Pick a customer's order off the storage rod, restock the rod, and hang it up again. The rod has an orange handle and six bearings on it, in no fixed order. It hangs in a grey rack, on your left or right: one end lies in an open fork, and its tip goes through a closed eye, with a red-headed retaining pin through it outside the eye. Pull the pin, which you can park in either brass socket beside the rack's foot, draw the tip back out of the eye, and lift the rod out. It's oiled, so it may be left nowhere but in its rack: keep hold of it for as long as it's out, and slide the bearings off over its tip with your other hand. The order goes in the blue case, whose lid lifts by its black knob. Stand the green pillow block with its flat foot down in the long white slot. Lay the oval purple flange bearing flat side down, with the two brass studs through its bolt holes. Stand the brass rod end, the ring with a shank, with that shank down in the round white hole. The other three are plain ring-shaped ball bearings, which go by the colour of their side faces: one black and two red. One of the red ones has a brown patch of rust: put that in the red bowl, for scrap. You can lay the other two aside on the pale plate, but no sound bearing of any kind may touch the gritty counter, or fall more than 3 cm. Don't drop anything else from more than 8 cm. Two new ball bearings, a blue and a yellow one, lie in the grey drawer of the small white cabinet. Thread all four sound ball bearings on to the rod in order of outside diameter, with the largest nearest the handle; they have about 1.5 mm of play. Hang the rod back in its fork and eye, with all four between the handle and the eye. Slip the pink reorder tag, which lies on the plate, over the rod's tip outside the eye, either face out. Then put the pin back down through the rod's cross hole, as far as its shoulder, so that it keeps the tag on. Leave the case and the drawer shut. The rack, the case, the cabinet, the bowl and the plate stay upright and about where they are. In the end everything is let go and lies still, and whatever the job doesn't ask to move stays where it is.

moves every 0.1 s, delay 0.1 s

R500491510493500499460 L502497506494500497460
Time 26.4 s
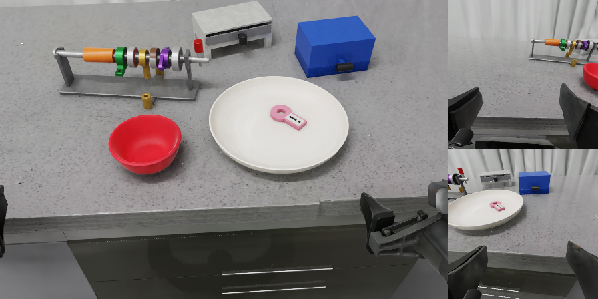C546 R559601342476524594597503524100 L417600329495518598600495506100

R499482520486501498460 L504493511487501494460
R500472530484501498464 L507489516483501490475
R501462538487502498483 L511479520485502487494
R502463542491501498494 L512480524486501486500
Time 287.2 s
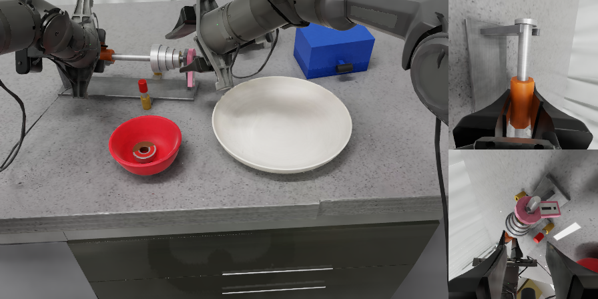C546 R482597399432557546526577441049 L448602407502572569501431572024

R494497497518486485479
R494497498518486485488
R494498498519486485500
R494499499519487485500
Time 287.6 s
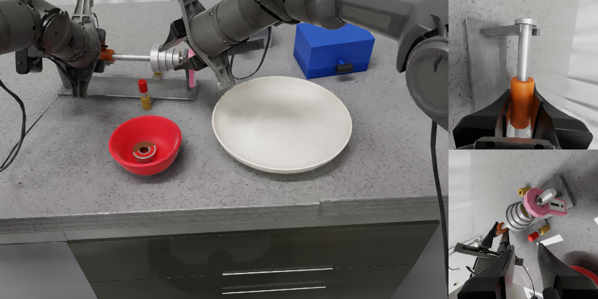C546 R480596398433559545543580458029 L448602407502572569501431572024

R494500500519487485500
R494499502520487485500
R495499504520487485500
R495499505521488485500
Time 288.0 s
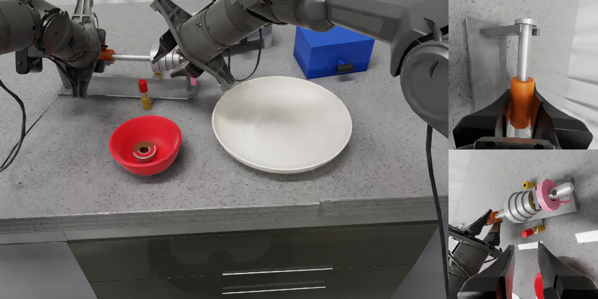C546 R477597396434562543560578481028 L448602407502572569501431572024

R494500506521488485500
R494501507521488485500
R494501508521487486500
R494501509521487486500
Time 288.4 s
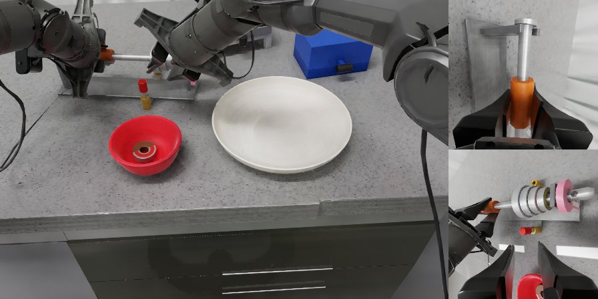C546 R475598395436564543573568507028 L448602407502572569501431572024

R494500509522487486500
R493500509522487486500
R493499509522487486500
R493500509522487486500
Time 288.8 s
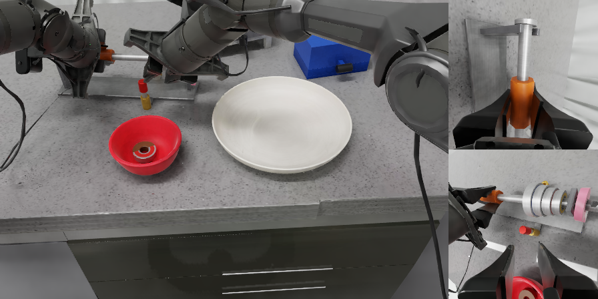C546 R472599395438566544579554531028 L448602407502572569501431572024

R493500510523487486500
R493500510523487486500
R493501510523487487500
R496500510517491491500
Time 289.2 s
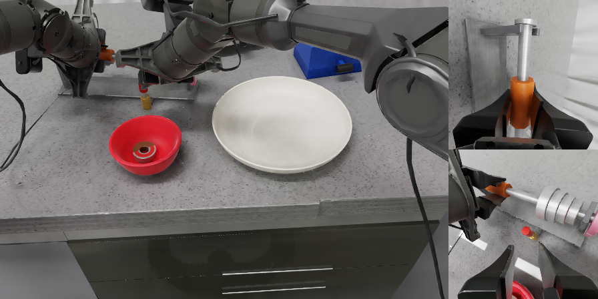C546 R469599395440566546579538549028 L448602407502572569501431572024

R496501510517491491500
R496501509518489489500
R496499509516491492500
R495500509517490491500
